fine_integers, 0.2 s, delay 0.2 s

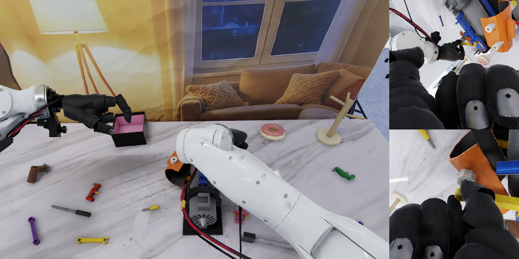R 536 -115 157, 1 -8 -100, -63 78 -7, 13, tips -50 -117 188, -40 -138 195, -50 -116 104, -25 -109 113, -14 -106 108. L 486 180 328, -47 -81 -36, 88 -43 -20, 42, tips -28 111 211, -14 155 213, -23 116 122, -2 109 119, 11 106 111. Camera 88 -19 703, 71 2 -70, 1 -100 -2
53578,-11524,15702,10345,-29449,1214,1271,-4985,-11716,18849,-3951,-13770,19459,-4976,-11579,10366,-2539,-10865,11289,-1404,-10642,10752,48607,17954,32829,18341,13320,-14303,4225,-2753,11127,21100,-1365,15504,21326,-2330,11621,12161,-238,10928,11909,1125,10594,11125

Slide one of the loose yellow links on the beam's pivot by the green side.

52589,-11084,15484,8504,-30031,905,0,-5046,-11698,18860,-3973,-13815,19490,-4976,-11579,10366,-2544,-10870,11281,-1404,-10642,10752,48598,17945,32831,18337,13322,-14318,4468,-2750,11128,21099,-1354,15483,21318,-2331,11621,12161,-239,10929,11909,1126,10593,11127
